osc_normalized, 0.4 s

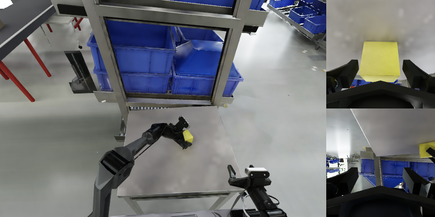R 186 -293 103, 91 2 -41, 1 100 7, 84. L 394 -75 40, 26 -59 -77, 91 42 -2, 84. Camera -83 36 814, 67 0 -74, -3 -100 -3

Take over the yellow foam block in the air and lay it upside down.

[0.000, 0.000, 0.000, 0.000, 0.000, 0.000, -1.00, -0.010, -0.003, 0.004, -0.006, 0.017, -0.001, -1.00]
